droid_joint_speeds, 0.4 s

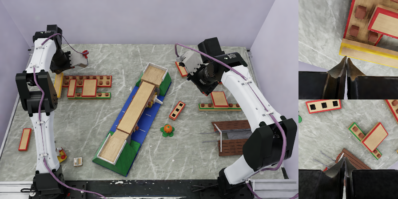R joints 16 89 85 -65 -2 -32, 325 -224 202, 36 14 -92, 72 -67 18, 0. L joints 3 142 131 -72 2 82, 518 378 65, 18 -2 -98, -96 -21 -17, 0. Camera -189 9 974, 52 -4 -85, -2 -100 3

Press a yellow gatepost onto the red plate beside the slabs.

[0.00, 0.00, 0.00, 0.00, 0.00, 0.00, 1.00, 0.00, 0.00, 0.00, 0.00, 0.00, 0.00, 1.00]
